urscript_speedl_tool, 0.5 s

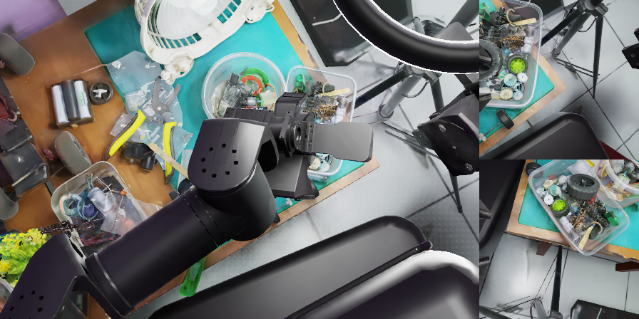R 283 1086 248, -34 94 6, 72 22 66, 33. L 99 1095 227, 37 92 13, -10 17 -98, 28. Camera 1246, 0 98 18, 100 0 0

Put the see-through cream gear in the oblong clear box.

speedl(in_tool([0.000, 0.000, 0.000, 0.00, 0.00, 0.00]), a=5) # right
rq_move(174) # right
speedl(in_tool([0.001, 0.001, -0.039, 0.00, 0.00, 0.00]), a=5) # left
rq_move(186) # left
